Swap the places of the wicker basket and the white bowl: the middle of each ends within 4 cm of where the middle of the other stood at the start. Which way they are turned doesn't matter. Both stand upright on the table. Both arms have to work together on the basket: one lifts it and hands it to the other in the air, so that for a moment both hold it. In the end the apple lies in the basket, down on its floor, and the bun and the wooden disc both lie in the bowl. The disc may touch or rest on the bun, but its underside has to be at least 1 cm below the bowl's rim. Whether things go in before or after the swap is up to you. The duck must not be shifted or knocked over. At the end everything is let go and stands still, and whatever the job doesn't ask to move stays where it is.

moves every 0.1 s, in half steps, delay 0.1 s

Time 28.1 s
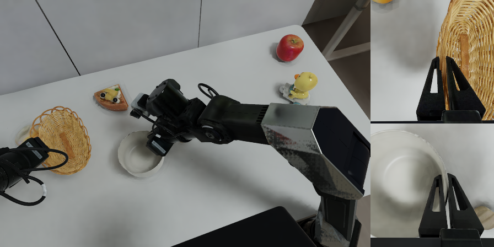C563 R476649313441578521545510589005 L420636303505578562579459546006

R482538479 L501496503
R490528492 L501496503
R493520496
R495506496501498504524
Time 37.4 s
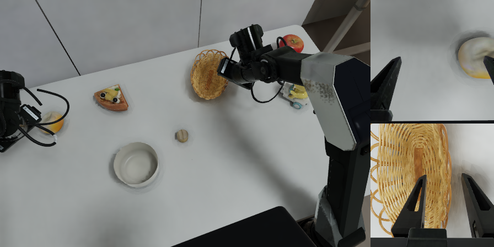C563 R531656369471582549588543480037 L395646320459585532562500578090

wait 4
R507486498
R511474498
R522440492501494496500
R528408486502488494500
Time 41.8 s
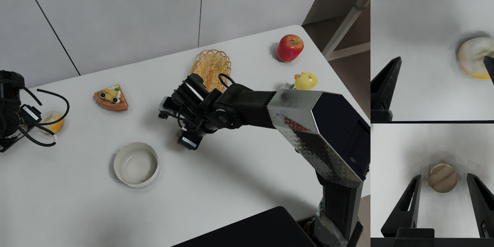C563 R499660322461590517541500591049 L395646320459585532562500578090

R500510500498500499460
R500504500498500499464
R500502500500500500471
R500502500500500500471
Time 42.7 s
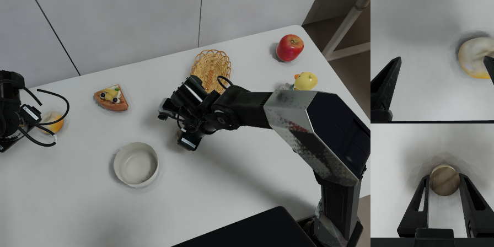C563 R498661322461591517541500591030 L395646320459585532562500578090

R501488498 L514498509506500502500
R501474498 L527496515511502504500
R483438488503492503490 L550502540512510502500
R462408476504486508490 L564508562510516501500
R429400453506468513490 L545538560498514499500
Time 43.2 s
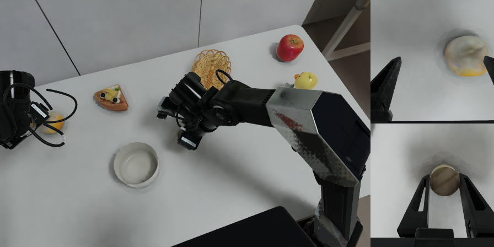C563 R497654320462591514537501593030 L402646326459582541566496575090

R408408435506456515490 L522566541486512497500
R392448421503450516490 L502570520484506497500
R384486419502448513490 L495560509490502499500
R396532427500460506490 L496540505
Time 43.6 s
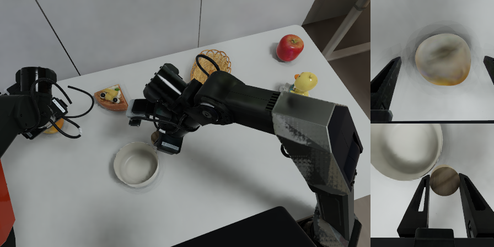C563 R478641307449586503506500600030 L404658332462585537570501572090

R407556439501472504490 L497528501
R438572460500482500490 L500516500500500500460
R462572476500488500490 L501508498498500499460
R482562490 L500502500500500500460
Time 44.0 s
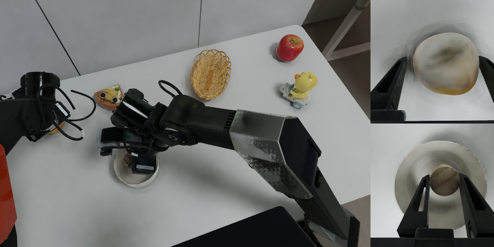C563 R465653299448585496492500600030 L404661332462585537570500571058

R491550495 L500502500500500500460
R493532496 L500502500500500500460
R495522496 L500502500500500500460
R497508497501500503514 L500502500500500500460
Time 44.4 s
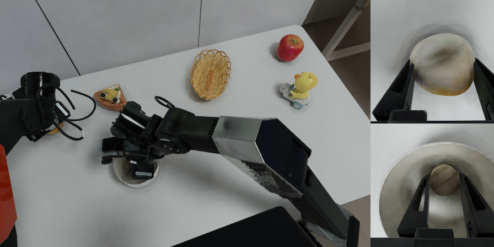C563 R464659299448585495492500600030 L404661332462585537570500571055

R499500497502500501512
R499498497500500500510
R498494499
R498494499
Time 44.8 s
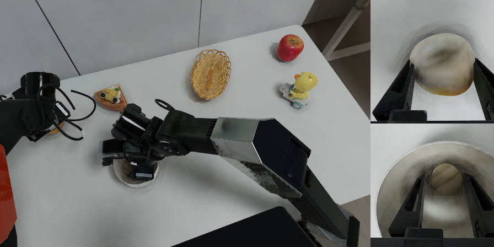C563 R464660299448585495491501600041 L404661332462585537570500571055

R498492499
R498494499
R498496499
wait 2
R502482501 L501484498498502499490
R504468501 L503468497
R518434510502502501500 L528430486494520500490
R532410519502506501500 L552400477494538500490
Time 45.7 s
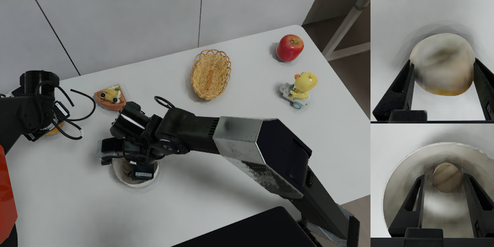C563 R465656298449586494491501600041 L405658330464587534574504567055

R561404546503512505507 L577398467496558499490
R587412574503518505506 L588416458498570499490
R613430591501524503510 L584450452494572500490
R615438596503526505507 L574468455494572500490
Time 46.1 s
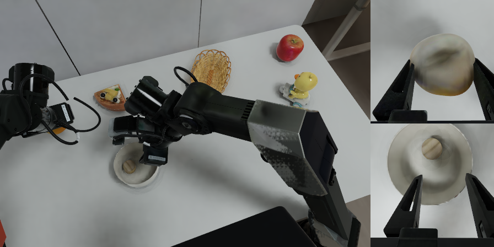C563 R478641308448585499500501600049 L421644323482589541596507526055

R620446595504532506510 L568478462496572499490
R620450593504536506507 L563482462496570499490
R621452592504542506510 L563484464496570501490
R620454593506546506507 L563486462493570502490
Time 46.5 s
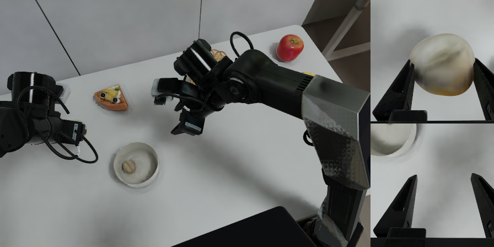C563 R502633326448584514524500597063 L436642315506592539594507468055

R622458594506552506509 L569490458493572502490
R624460595506554506506 L573490459494572500490
R625462593506556506510 L588492452492570499490
R625464593507558504507 L598494447491568501490
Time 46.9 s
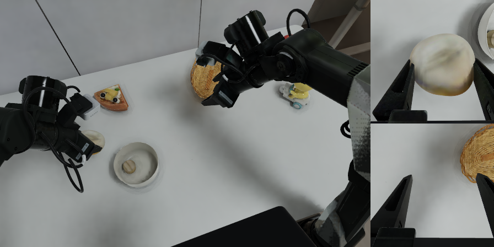C563 R520627341451582531552499585072 L448641307521594528571505430055

R626468591507558504510 L598496449491554501490
R626472591507556504507 L587494454494538500490
R627476593505552504510 L561490468496522501490
R627482593505550504507 L542488476496514501490
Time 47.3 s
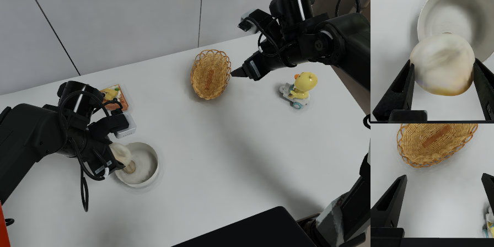C563 R542621357463578550579498561085 L465642298526595515548501412055

R626498595501546503507 L520488490
R626514595499542502500 L508492496
R623532599497536501500 L503494499
R621550598496532501500 L503494499
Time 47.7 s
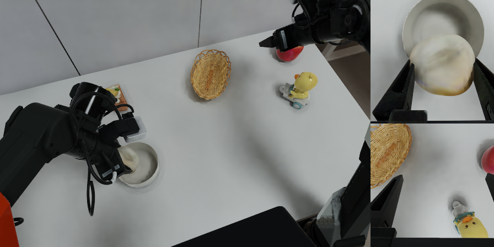C563 R564618374476576561592498538091 L467641297526595514546500411055

R612570593494526500500 L503496499
R605584590492522499500 L500496500
R579590571491516501500
R558592553491512501500
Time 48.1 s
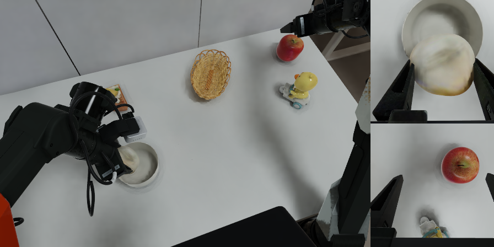C563 R581628390484576564597499525091 L467641297527595514546500411055

R531576527491508501500
R514556513494504500500
R507534504
R508514503
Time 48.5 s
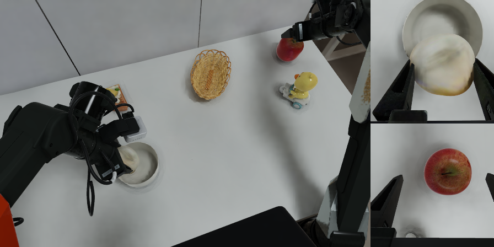C563 R584638394485578561597500523091 L467641297527595514546500411055

R506506500
R506504500
R506502500
R506504500
R506502500
R504502499
hold
